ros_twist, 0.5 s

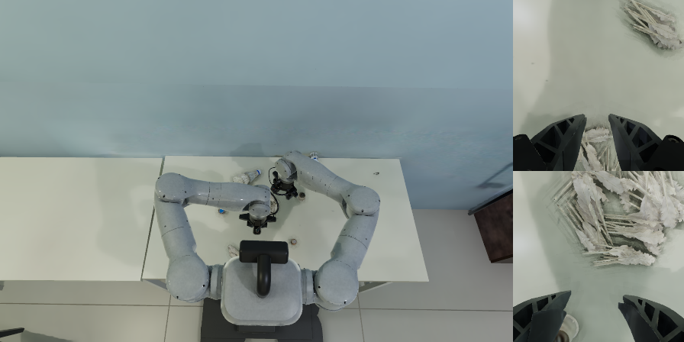R 445 -94 74, -6 3 -100, 75 66 -3, 52. L 281 24 73, -7 5 -100, 3 100 4, 23. Camera -116 15 1334, 47 1 -88, 4 -100 1

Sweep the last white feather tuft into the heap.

right_twist: {linear: {x: -0.059, y: -0.152, z: 0.113}, angular: {x: -0.30, y: -0.21, z: -0.45}}
right_gripper: {position: 0.079}
left_twist: {linear: {x: -0.122, y: 0.103, z: 0.114}, angular: {x: 0.06, y: 0.26, z: -0.51}}
left_gripper: {position: 0.023}
